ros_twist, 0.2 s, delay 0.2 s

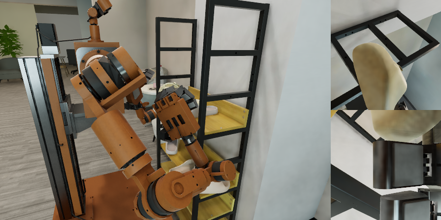R 295 -234 984, 74 67 -10, -27 15 -95, 0, tips -141 -63 119, -143 -100 119, -67 -76 86, -47 -100 72. L 232 12 962, 64 -75 -16, 39 15 91, 90, tips -134 48 137, -182 150 123, -158 180 122, -129 202 111. Camera -31 -916 1230, 35 87 -34, 93 -37 0

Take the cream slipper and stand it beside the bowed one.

right_twist: {linear: {x: -0.057, y: -0.059, z: -0.029}, angular: {x: -0.02, y: 0.39, z: 0.65}}
right_gripper: {position: 0.000}
right_thumb: {thumb_x: 0.000, thumb_y: 0.000, thumb_z: 0.000}
right_index: {index_x: 0.000, index_y: 0.000, index_z: 0.000}
right_middle: {middle_x: 0.000, middle_y: 0.000, middle_z: 0.000}
right_ring: {ring_x: 0.000, ring_y: 0.000, ring_z: 0.000}
left_twist: {linear: {x: 0.000, y: 0.000, z: 0.000}, angular: {x: 0.00, y: 0.00, z: 0.00}}
left_gripper: {position: 0.089}
left_thumb: {thumb_x: 0.000, thumb_y: 0.000, thumb_z: 0.000}
left_index: {index_x: 0.000, index_y: 0.000, index_z: 0.000}
left_middle: {middle_x: 0.000, middle_y: 0.000, middle_z: 0.000}
left_ring: {ring_x: 0.000, ring_y: 0.000, ring_z: 0.000}
